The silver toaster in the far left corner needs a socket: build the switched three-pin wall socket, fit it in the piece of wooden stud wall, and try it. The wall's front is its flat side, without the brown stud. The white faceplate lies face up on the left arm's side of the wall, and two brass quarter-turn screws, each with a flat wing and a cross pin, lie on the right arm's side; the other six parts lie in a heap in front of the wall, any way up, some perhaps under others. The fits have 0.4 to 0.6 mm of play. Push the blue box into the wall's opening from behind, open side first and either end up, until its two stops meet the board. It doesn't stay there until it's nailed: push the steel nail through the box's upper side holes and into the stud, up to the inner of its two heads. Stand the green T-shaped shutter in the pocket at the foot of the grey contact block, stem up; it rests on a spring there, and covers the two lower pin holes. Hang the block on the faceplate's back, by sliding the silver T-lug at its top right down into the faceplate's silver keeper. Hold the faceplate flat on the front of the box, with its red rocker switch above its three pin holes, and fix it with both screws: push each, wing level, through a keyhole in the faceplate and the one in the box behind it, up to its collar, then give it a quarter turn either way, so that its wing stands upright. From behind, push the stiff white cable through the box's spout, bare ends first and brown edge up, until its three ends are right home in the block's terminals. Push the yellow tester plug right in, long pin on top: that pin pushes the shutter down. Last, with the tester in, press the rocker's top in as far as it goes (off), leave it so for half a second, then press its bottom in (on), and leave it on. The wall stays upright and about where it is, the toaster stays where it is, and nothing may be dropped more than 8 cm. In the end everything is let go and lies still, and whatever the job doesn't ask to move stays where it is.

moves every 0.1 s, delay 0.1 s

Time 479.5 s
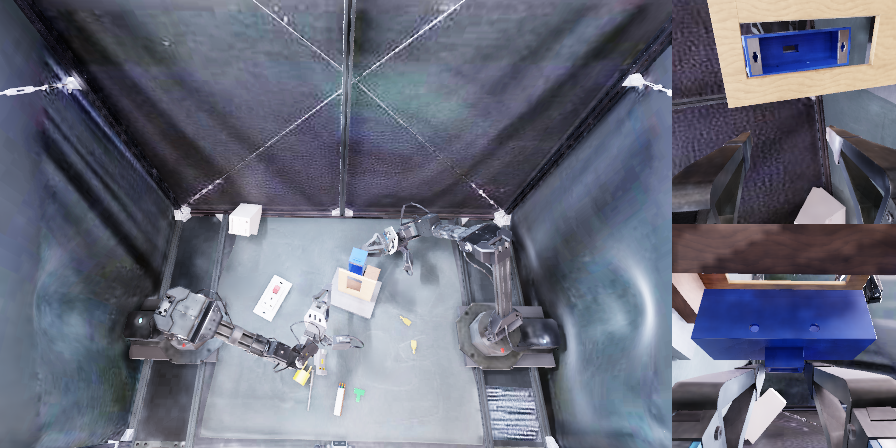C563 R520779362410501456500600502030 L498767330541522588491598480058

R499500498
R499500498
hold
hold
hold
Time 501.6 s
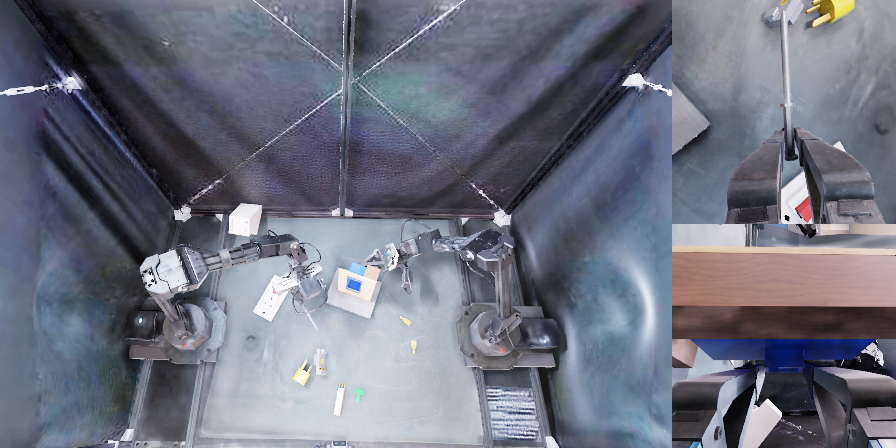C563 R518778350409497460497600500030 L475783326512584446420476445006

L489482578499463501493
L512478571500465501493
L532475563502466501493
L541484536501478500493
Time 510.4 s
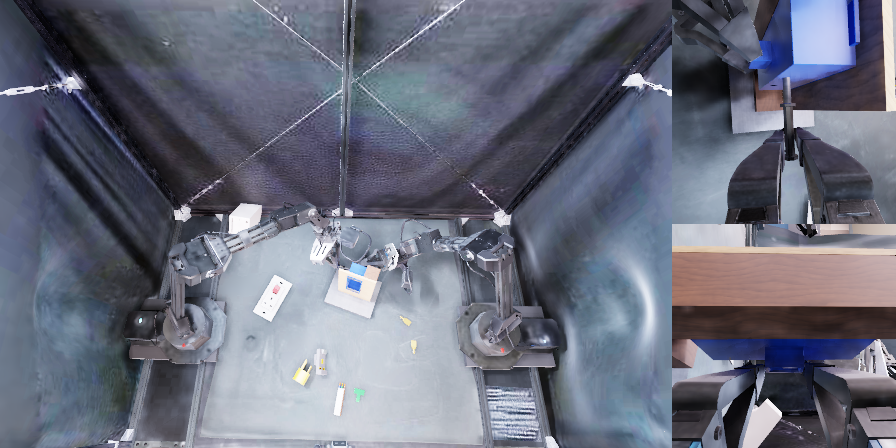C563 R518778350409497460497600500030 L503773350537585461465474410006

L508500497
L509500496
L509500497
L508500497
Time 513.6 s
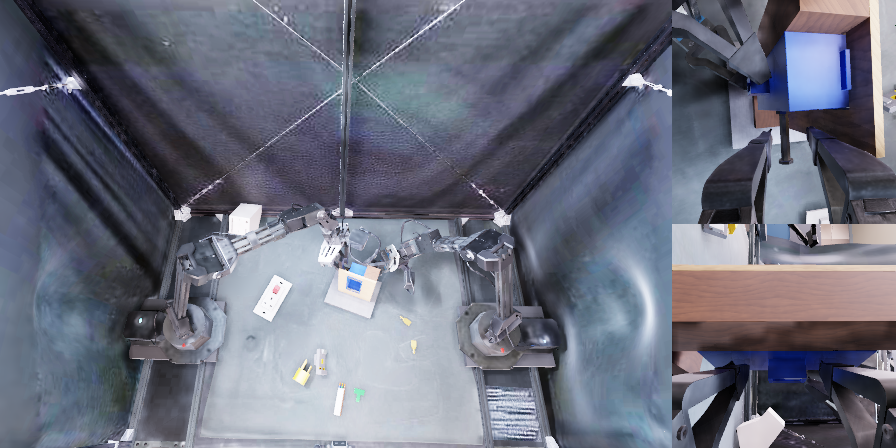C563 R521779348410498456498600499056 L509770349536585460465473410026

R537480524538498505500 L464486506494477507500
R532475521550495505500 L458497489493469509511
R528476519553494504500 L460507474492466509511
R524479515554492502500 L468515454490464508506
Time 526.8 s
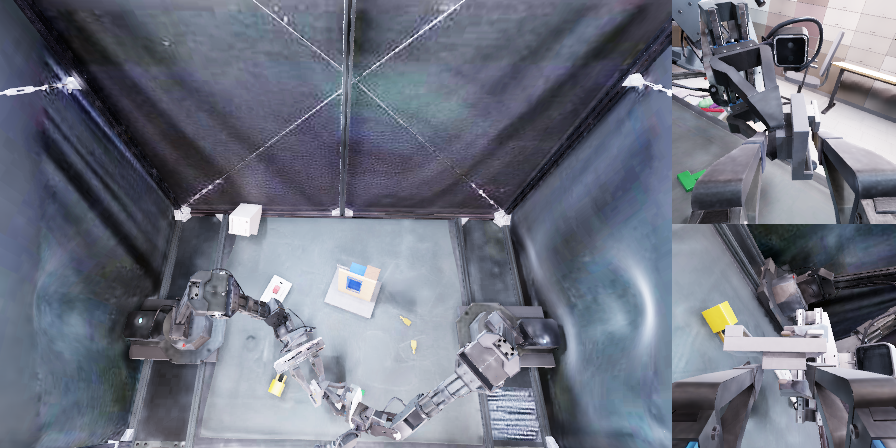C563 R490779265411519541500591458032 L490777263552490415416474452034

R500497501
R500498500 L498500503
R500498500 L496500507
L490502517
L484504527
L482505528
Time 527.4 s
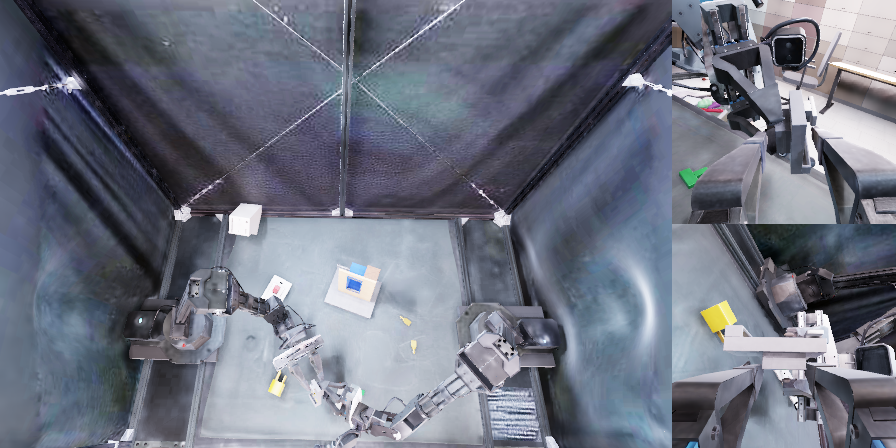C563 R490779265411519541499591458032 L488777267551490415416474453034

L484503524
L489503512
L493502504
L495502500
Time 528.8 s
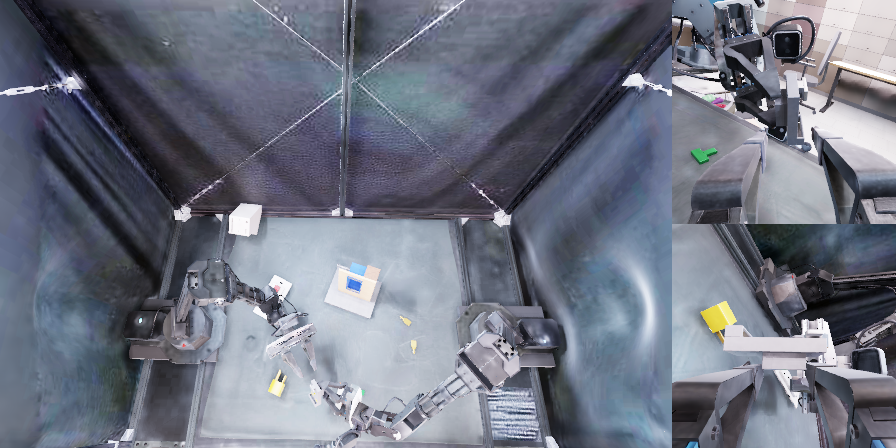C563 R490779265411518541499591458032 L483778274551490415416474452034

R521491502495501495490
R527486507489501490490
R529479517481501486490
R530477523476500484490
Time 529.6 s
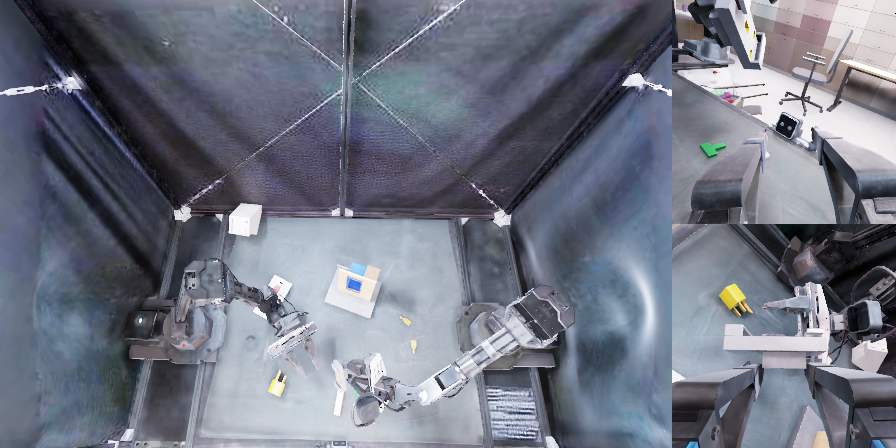C563 R507763276419553525519564426032 L486779275558495418421469446034

R539474527469496500490 L532513483503475532500
R540474527469497504490 L535515484502471535500
R541474526471499511490 L533515486501471536500
R540474525472502516490 L533512488501472534500
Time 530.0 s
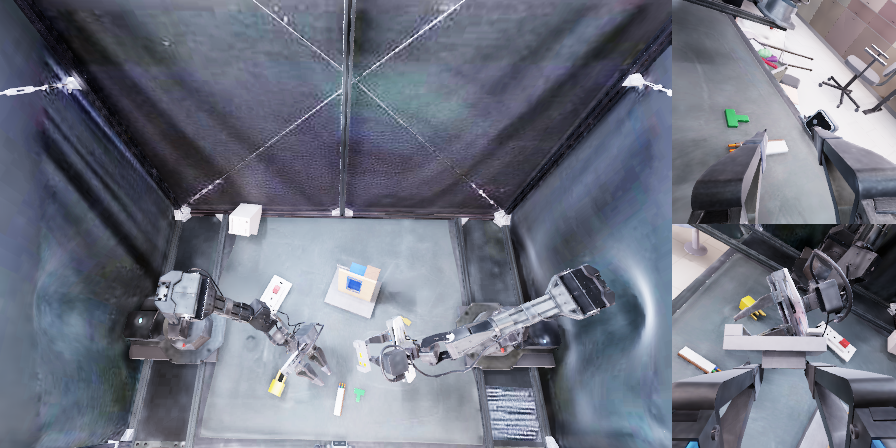C563 R522750287417556500524535409032 L497785270576525440459446426034

R540475526476505523490 L531508489501473532500
R539476528478508528490 L529505489502473531500
R536478526482508532490 L525503487502473530500
R533481525485508532490 L523502486503473530500
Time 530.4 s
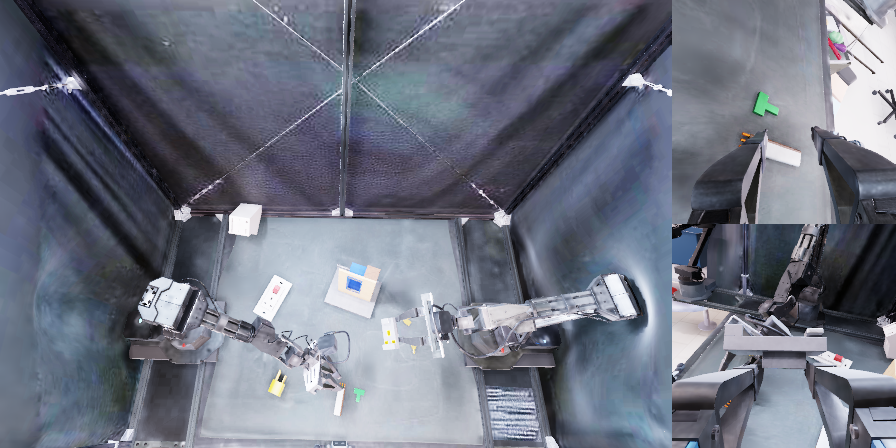C563 R537738297404526493511513401032 L507789268575558468511441420034

R523489519489507524490 L520505486503473530500
R514496514493506516490 L518507486503473531500
R504503507496503507490 L516506486502474529500
R498506504497502501490 L515504487500474527500
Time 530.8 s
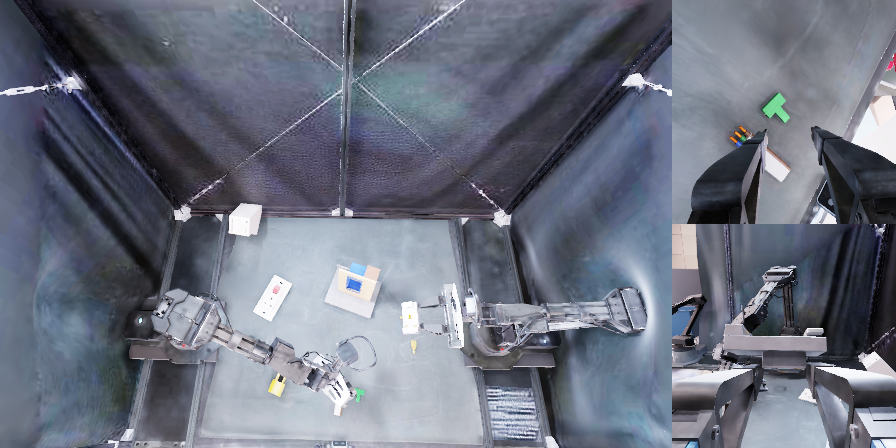C563 R547731303400495498502502400032 L513792265555583493557457431034

R495509502 L513503487498475525500
R495509501 L512503487497476524500
R494510501500500497490 L511502488496477523500
R494510499500500497490 L509502490495478523500
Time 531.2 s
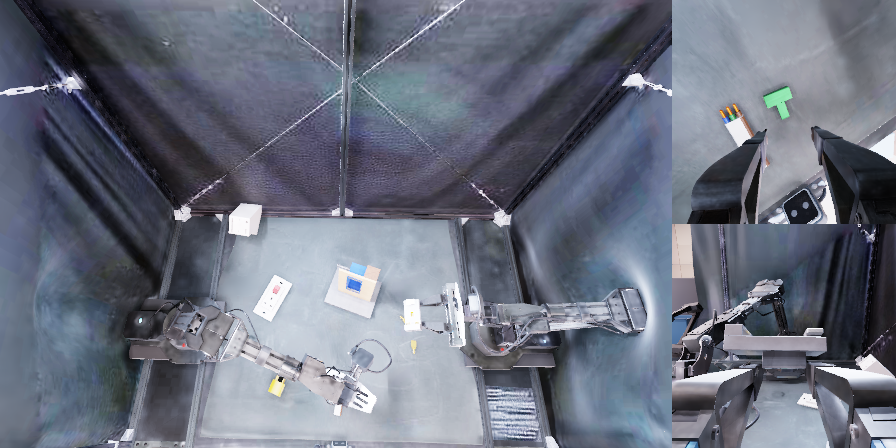C563 R547730304400493500500501400032 L517794261526597503586479454034

R495508500 L507507495495481519500
R497505500 L505513498496484516500
R498503499 L504516500498490509500
R499502499 L503517500499495504500
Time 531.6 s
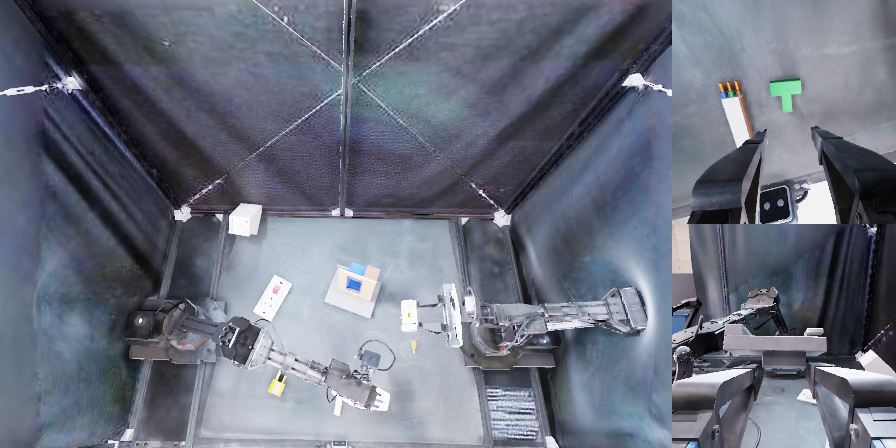C563 R546732304400495500500501400032 L518799259502600501596499473034

L504508499
L504501499
L503498501
L503497501
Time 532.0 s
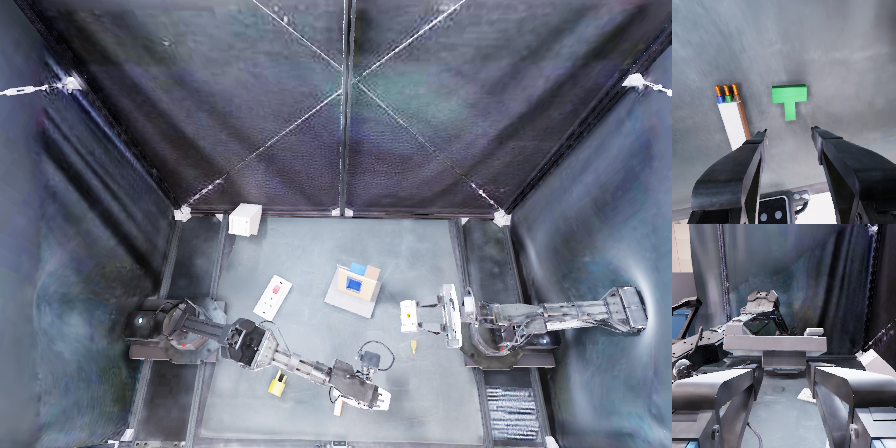C563 R546733304400496500500501400032 L518803259499600500597501475034

L503497501
L503497501
L503497501
L503497501
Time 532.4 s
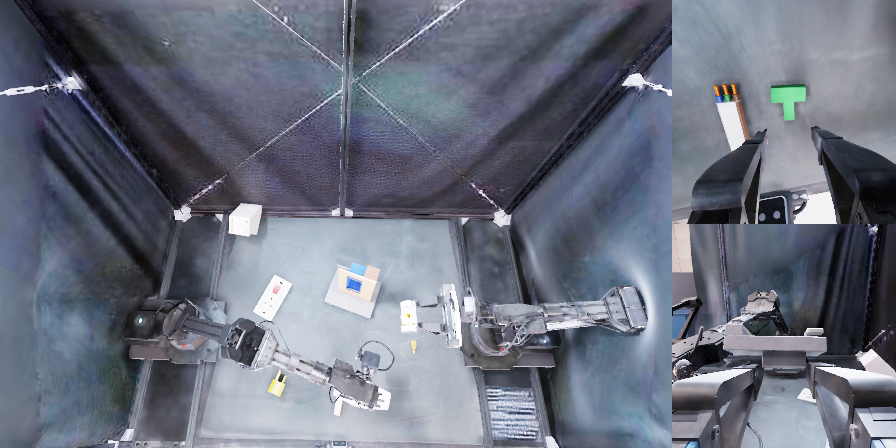C563 R546733304400496500500501400032 L518803259499600500597501476034

L502498501
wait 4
L500505500
L500510500
L499517500
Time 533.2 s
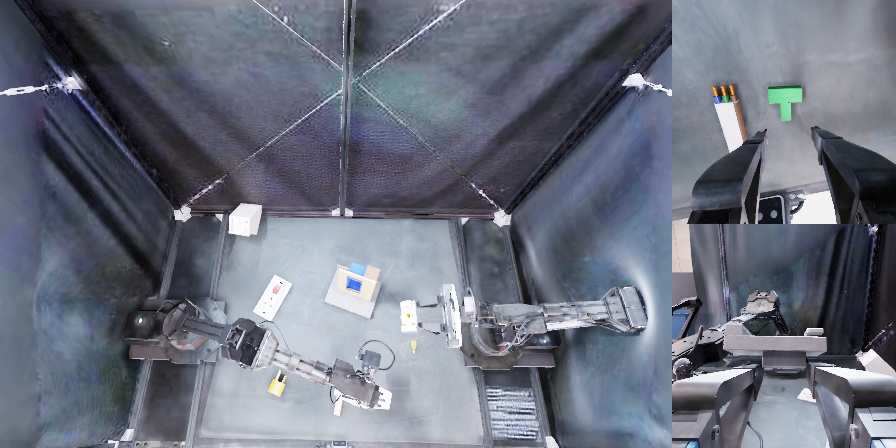C563 R546733304400496500500501400032 L519803259500600500597500476034

L497524501
L496524501
L496520501
L497514501
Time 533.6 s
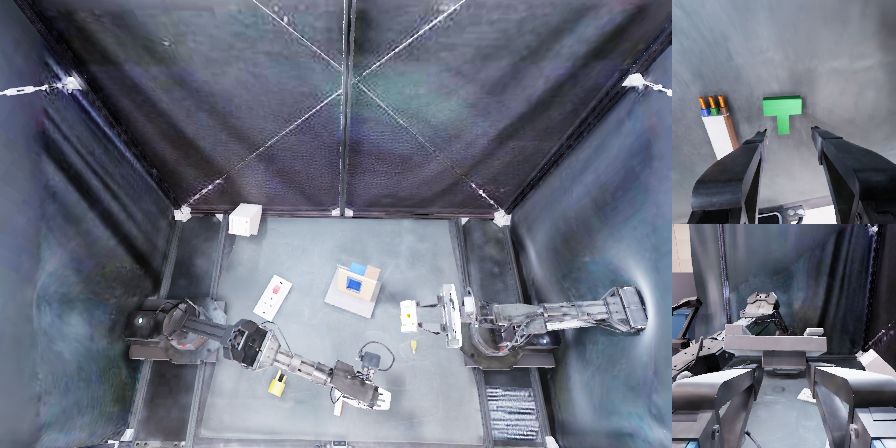C563 R546733304400496500500501400032 L519809259501600500597499476034

L497511501
L496507501
L496505501
L496505501
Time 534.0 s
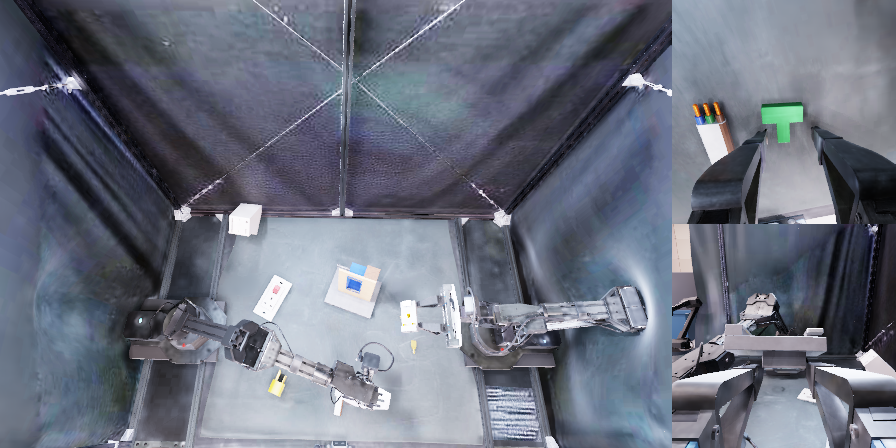C563 R546733304400496500500501400032 L519811259501600500597499476034

L497503501
L496504501
L497503501
L497503500
L497502501
L497502500
L498502500
L498502500
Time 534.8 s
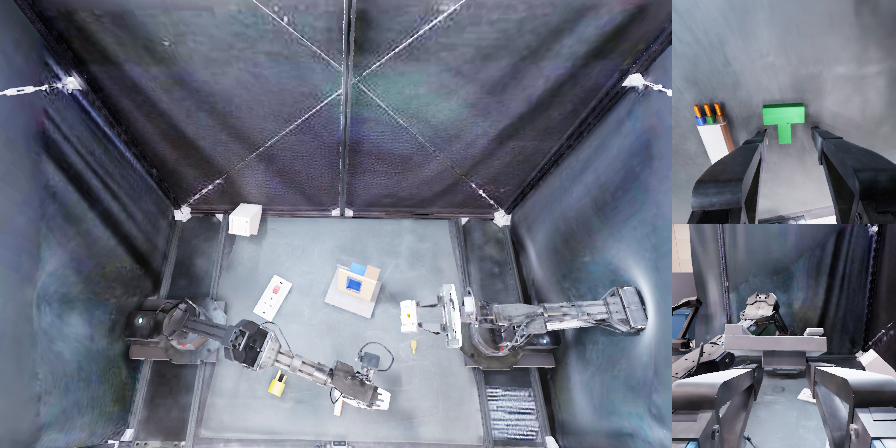C563 R546733304400496500500501400032 L519811259501600500597499477034

L498502500
L499502501
L498502500
L498502500
L498503500
L498502501
L498502501
L499501500
L499501500499501501465
L499501500499501501465
L500501500499500500478
L500501500500500500491
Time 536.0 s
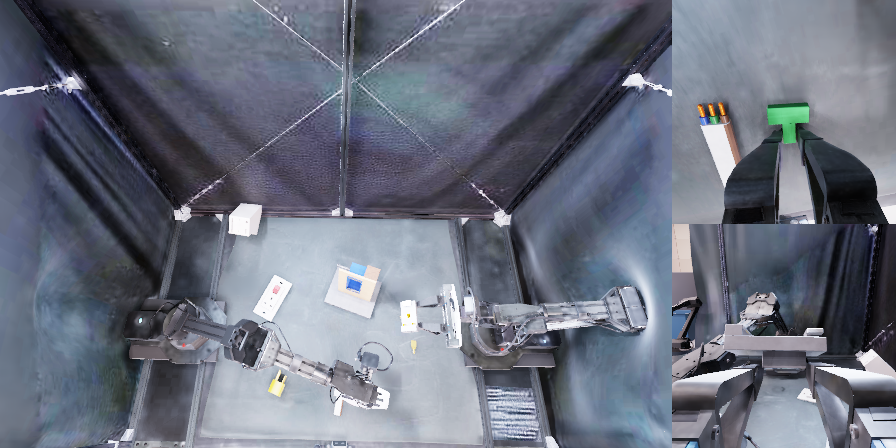C563 R546733304400496500500501400032 L519811259500600499597500477009

L500501500500500500491
L500501500500501500491
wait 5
L500497500
L500494500
L500483500
L501471499
L502455505502515497491
L504441509503529494491
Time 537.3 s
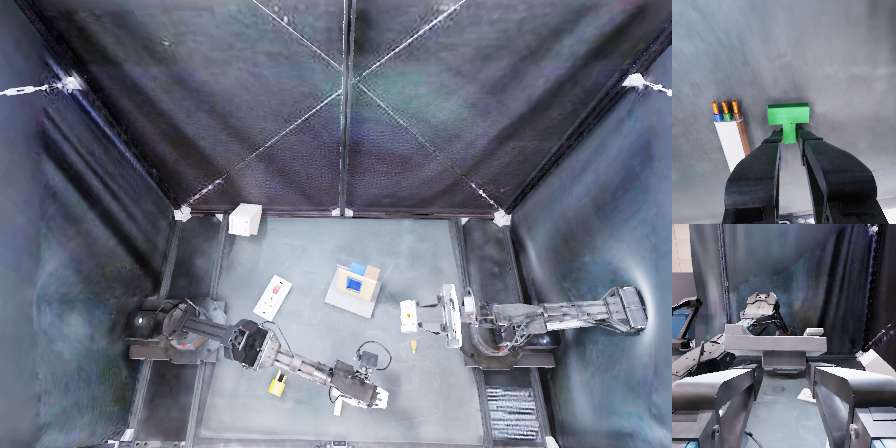C563 R546733304400496500500501400032 L516809260496600501596504474009

L504439514506542492491
L504444517507548492491
L502452518509552494491
L500457520510552495491
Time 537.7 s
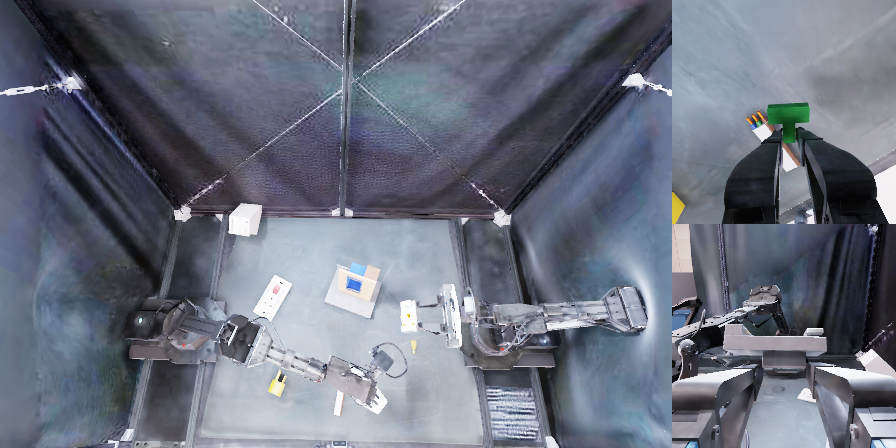C563 R546733304400496500500501400032 L517796265502600508576504435009

L500457520512552495491
L501456520512552495491
L501457519512552496491
L501456519513552496491
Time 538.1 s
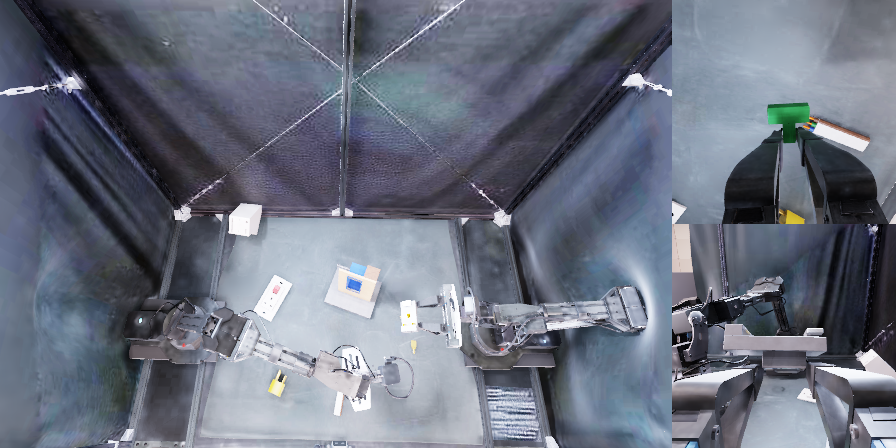C563 R546733304400496500500501400032 L516785275512598518511517402009

L501456519513551496491
L502456519514551496491
L502457520514551496491
L502457522514551496491
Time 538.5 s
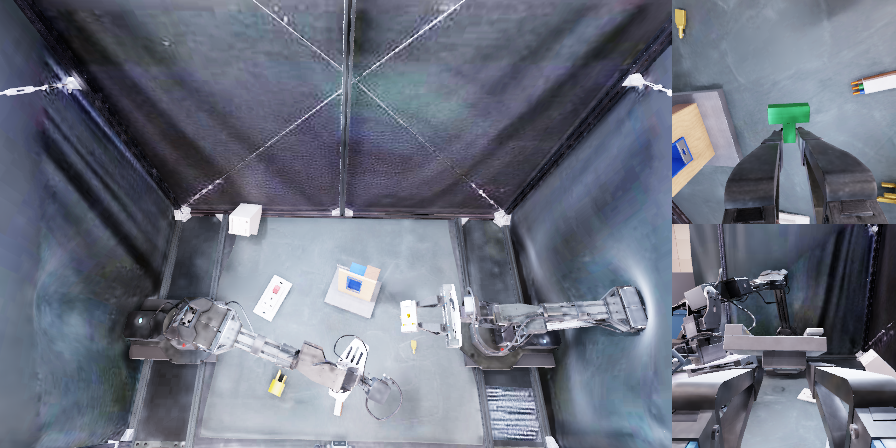C563 R546733304400496500500501400032 L515774281524594522448532421009

L501458523515550496491
L502458523516549495491
R498501500500500496490 L500459522517549495491
R495503501500500493490 L500460520518548495491
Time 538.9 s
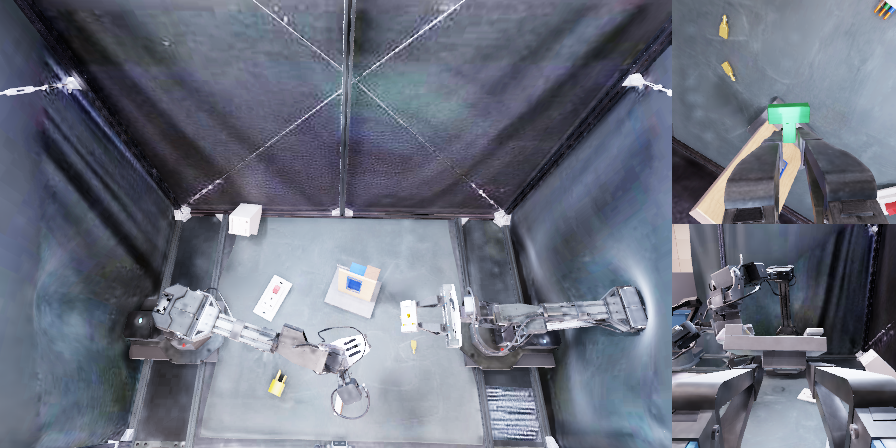C563 R546733304400496500500501400032 L514764288537591521415542468009

R487504502501500483490 L499461521519548495491
R480505504502501476490 L499463519519547495491
R477509505504503470490 L498464519519545494491
R483505508504505477490 L500475512511527494491
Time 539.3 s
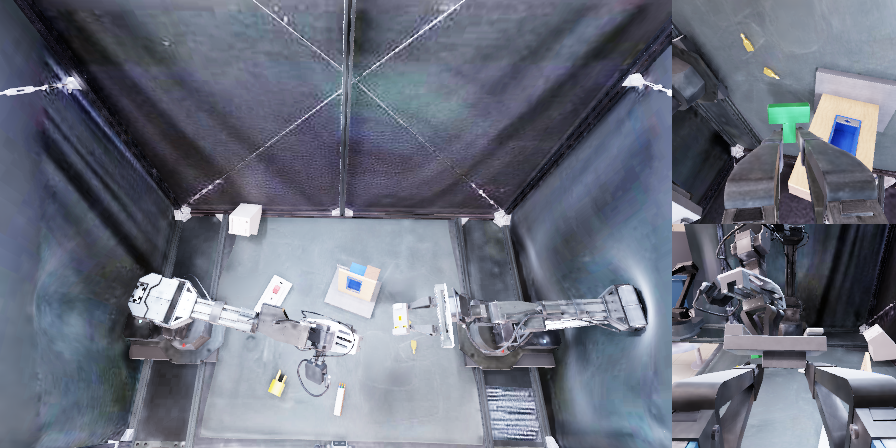C563 R541737303402520499501502400032 L512752297551585514420541544009

R480507510508508473490 L499476510512527494491
R477508509514512474490 L498474511517534494491
R475511508519517475490 L497469514521540492491
R473506508526521486490 L498471515519535491491
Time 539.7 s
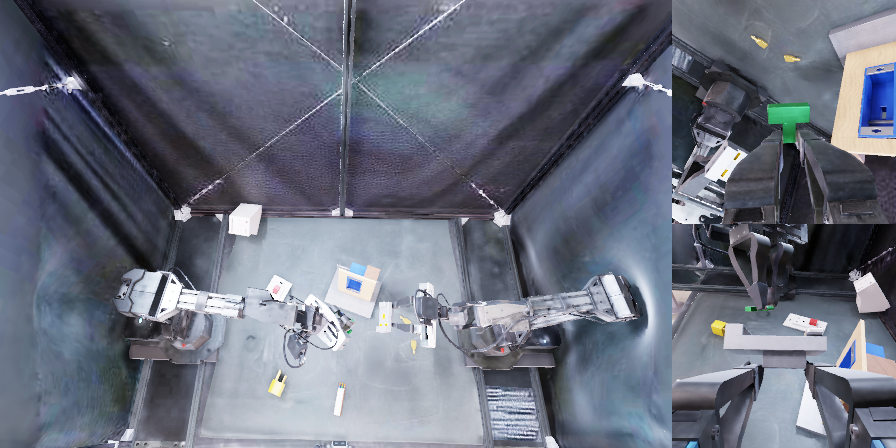C563 R533743306415552514492512401032 L511745302559580508449530581009

R471500509531524494490 L498475512517530492491
R473495508532523503490 L499482507511520494491
R477492507531522508490 L500486504506513495491
R483490506527518510490 L502491500502506497491
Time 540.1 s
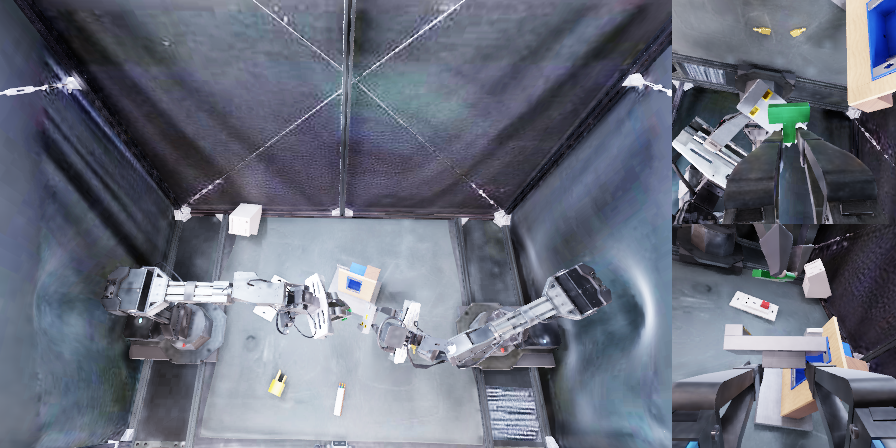C563 R524748307430548552469545417032 L509738307566575502482513598009

R487488505523515511490 L503493499500502498491
R491487505518512511490 L503495498
R493487505515510511490 L503494499
R495487503514509511490 L503495498
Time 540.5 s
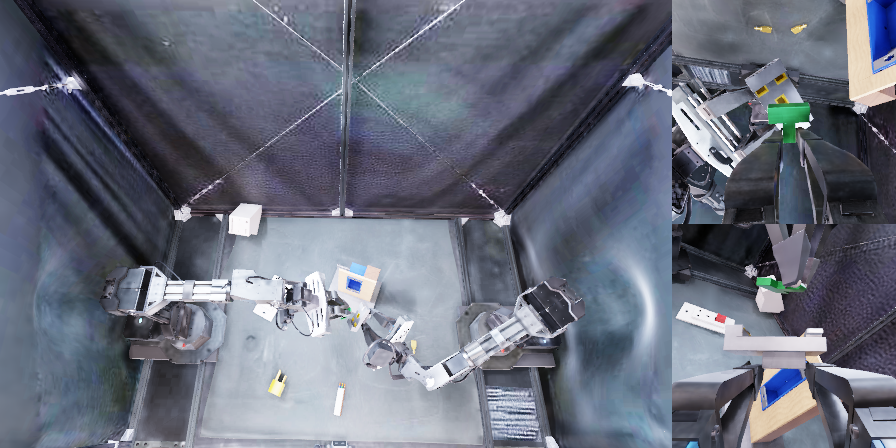C563 R520749308437526574452562438032 L509738307567575501485512598009

R496487502513508511490 L503495499
R496486501513507511490 L503495499
R496485502513507512490 L503496499
R496485501513507512490 L502496500
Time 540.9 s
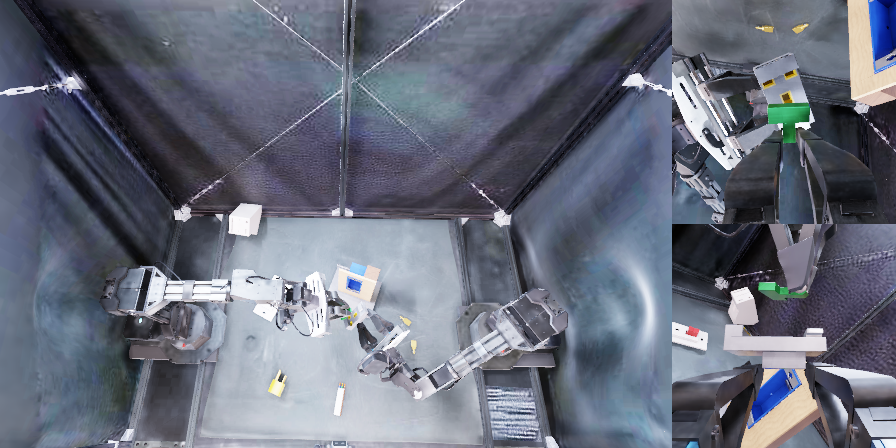C563 R518749308443508582442566453032 L509737307567574500486512598009

R496485501513507512490 L501498500
R497485501512507513490
R497485502512507513490
R498485504511507512490
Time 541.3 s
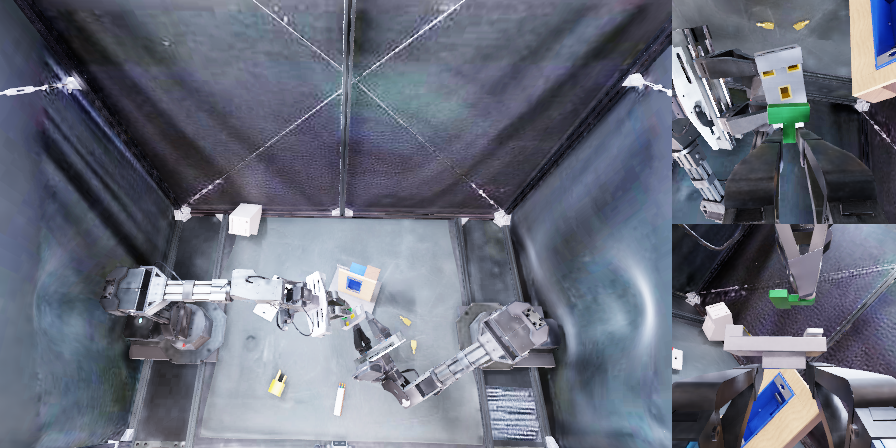C563 R516749307449489585432566468032 L509737307568574500486513598009

R499485505510506512490
R501485507507505510490
R501486506505504508490
R502485506503503507490
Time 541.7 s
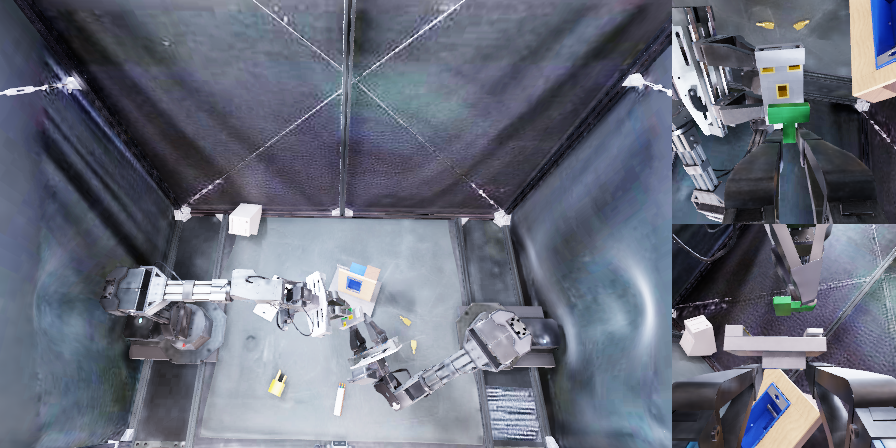C563 R514749307454476586426564478032 L509737307568574500486513598009

R503486505501502506490
R503486505500501505490
R503486505500501505490
R503486506500501505490
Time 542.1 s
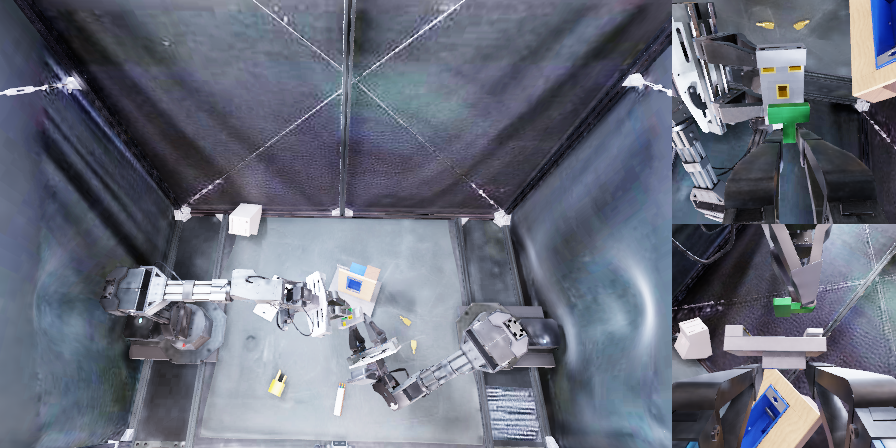C563 R514748307455474586425564480032 L509737307568574500486513598009

R503487505499501505490
R502490503499501503490
R502494501
R501497501
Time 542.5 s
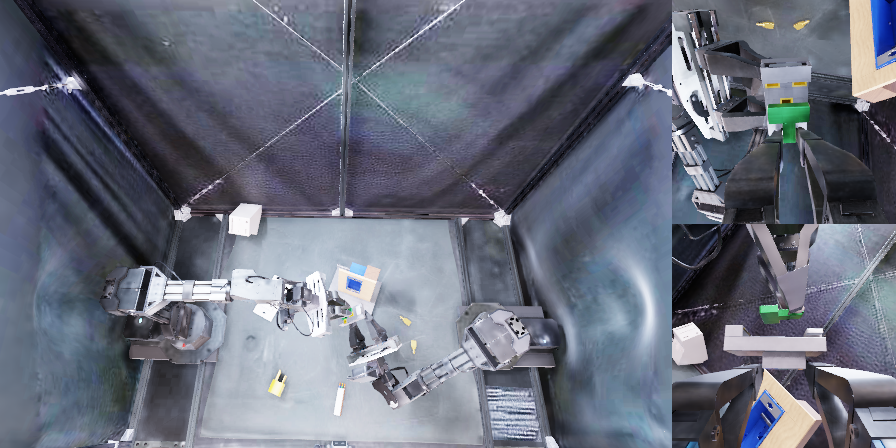C563 R515746308457473586423561481032 L510737307568574500486513598009

hold
hold
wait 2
L501500500499498499491
L501502500497496499491
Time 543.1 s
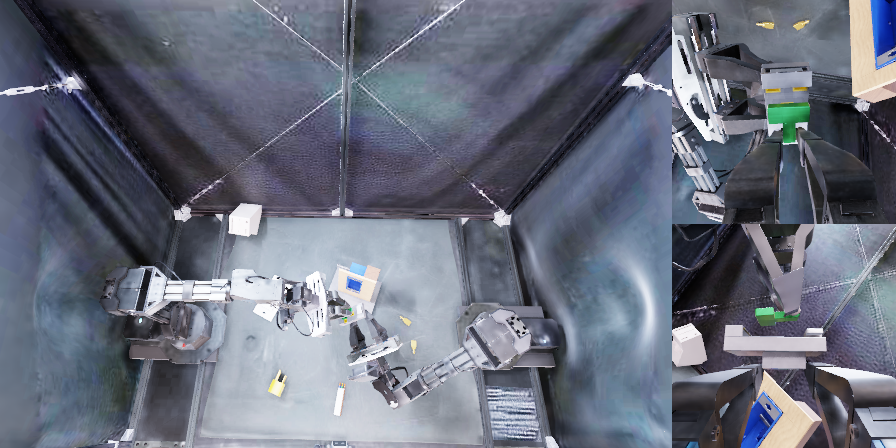C563 R515745308457473586422560481032 L510736307568574500486513598009

L502504500494492497491
L501507499493489496491
L501509498493490496491
L500511495494492497491
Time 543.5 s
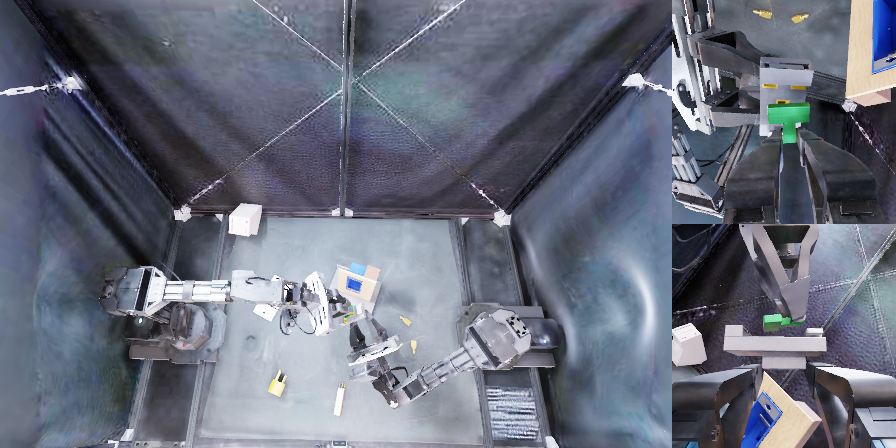C563 R515745308457473586423560481032 L511737308571571503475521595009

L500510494497496498491
L499509493
L498507494
L498504494
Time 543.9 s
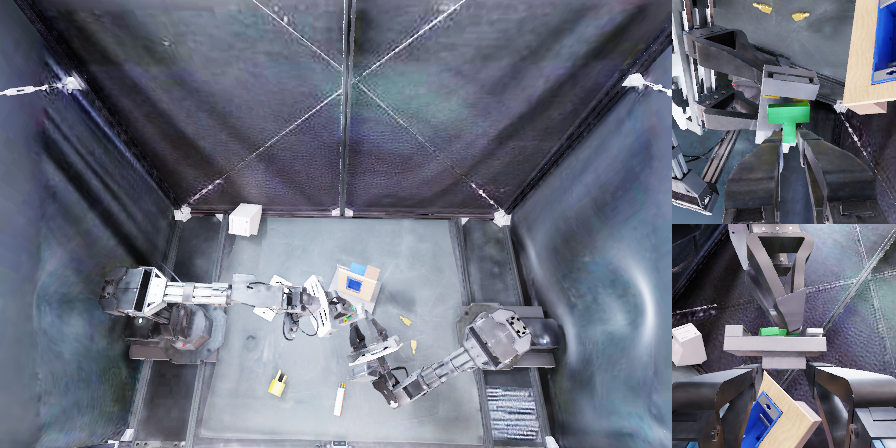C563 R515745308457473586423560481032 L511739308573569505470525592009

L498503494
L498504494
L498503494
L498503494
L498502496
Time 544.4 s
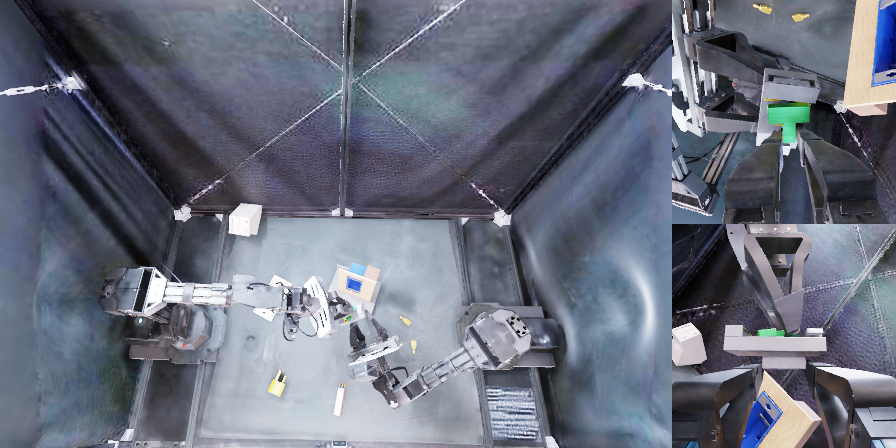C563 R515745308457473586423560481032 L511740308573569505471525592009

L499502497
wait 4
L499501500
L498502500
L497502499
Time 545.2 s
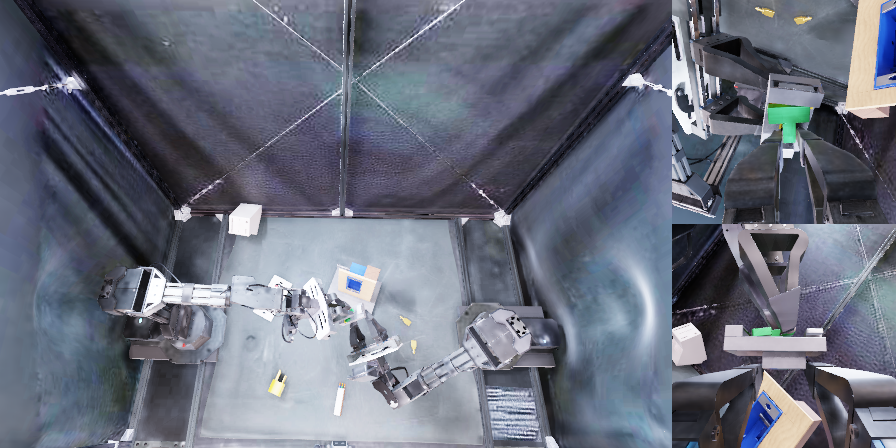C563 R515745308457473586423560481032 L511740307572569504471525592009

L497503500500500499491
L497503500
L498502503
L499502504
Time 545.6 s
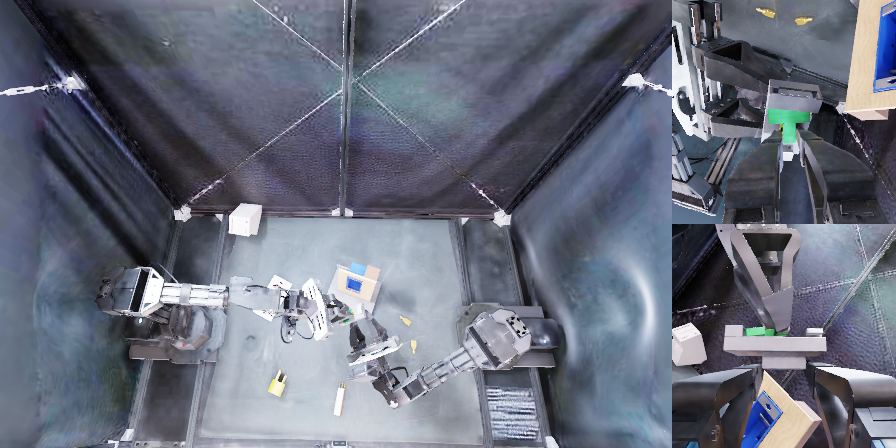C563 R515745308457473586423560481032 L510741306573568504471525592009

L499502506500501501491
L499503505
L499503505502502502491
L499503504503503502491
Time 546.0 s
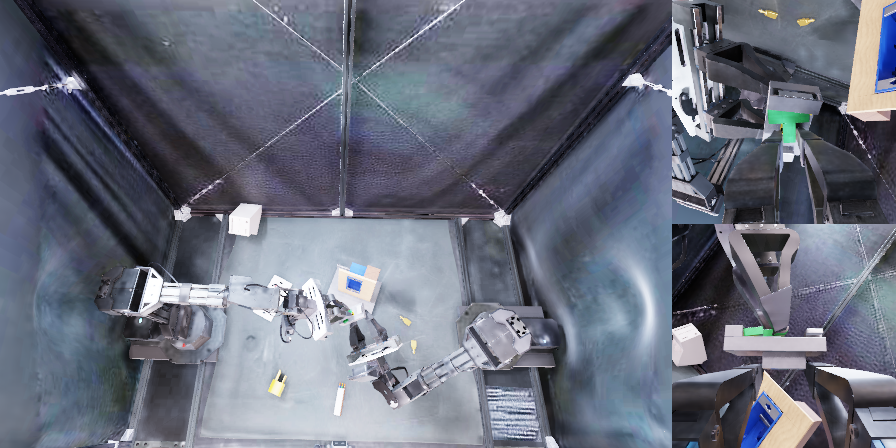C563 R515745308457473586423560481032 L510741306573568503473525593009

L499503504503504503491
L499503504503504503491
L499503504502503503491
L499505504502502503491
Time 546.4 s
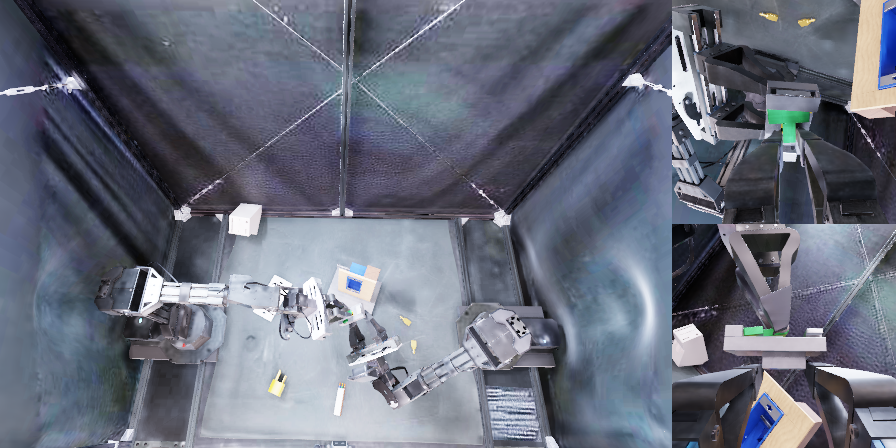C563 R515745308457473586423560480032 L510741306573568501477523595009

L499505504502500503491
L500503503
L501502503
L501502504
